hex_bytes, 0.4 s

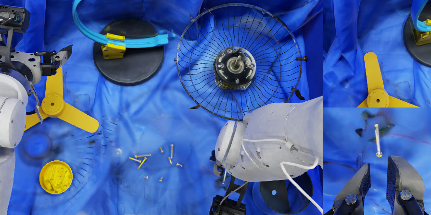R 148 988 141, 0 100 0, -95 0 31, 16. L -245 815 359, 9 61 79, 99 1 -12, 120. Camera 1022, 0 96 27, 100 0 0

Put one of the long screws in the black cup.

806805889800800800DCE800800800800800800000
